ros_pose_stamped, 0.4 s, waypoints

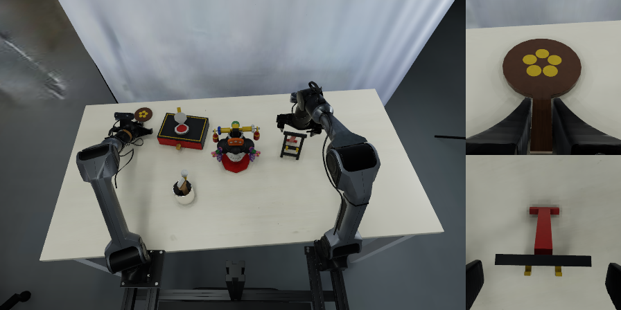R 417 -254 148, 20 -5 -98, -26 -97 0, 99. L 593 391 15, 86 -10 -50, -12 -99 -1, 15. Camera -161 4 934, 53 -2 -85, -5 -100 -1
right_pose: {position: {x: 0.4171, y: -0.2539, z: 0.1475}, orientation: {x: 0.986, y: -0.129, z: 0.102, w: 0.013}}
right_gripper: {position: 0.0994}
left_pose: {position: {x: 0.5931, y: 0.3910, z: 0.0155}, orientation: {x: 0.865, y: -0.054, z: 0.499, w: 0.028}}
left_gripper: {position: 0.0154}

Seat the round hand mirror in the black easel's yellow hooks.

right_pose: {position: {x: 0.4172, y: -0.2541, z: 0.1475}, orientation: {x: 0.986, y: -0.129, z: 0.102, w: 0.013}}
right_gripper: {position: 0.0998}
left_pose: {position: {x: 0.5919, y: 0.3925, z: 0.0315}, orientation: {x: 0.864, y: -0.054, z: 0.499, w: 0.028}}
left_gripper: {position: 0.0026}
